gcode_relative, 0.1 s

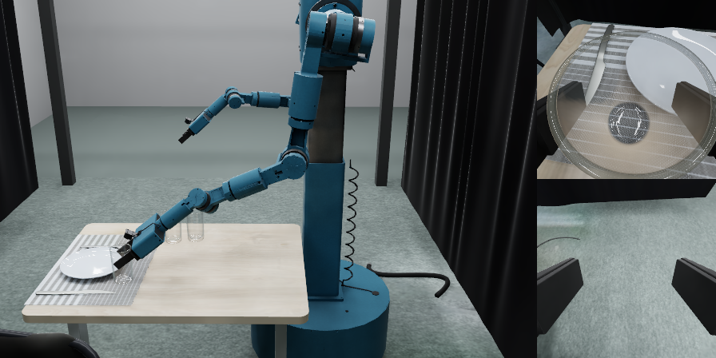R 587 -416 199, 73 -2 -68, -4 -100 -1, 72. L 638 485 82, 78 12 -61, 14 -99 0, 72. Base. Camera 171 1963 875, 2 -94 -34, -100 -2 0

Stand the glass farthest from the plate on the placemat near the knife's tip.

T2 G91 G1 X0.9 Y-3.4 Z9.6 A-0.5 B-0.7 C0.1 S72.0
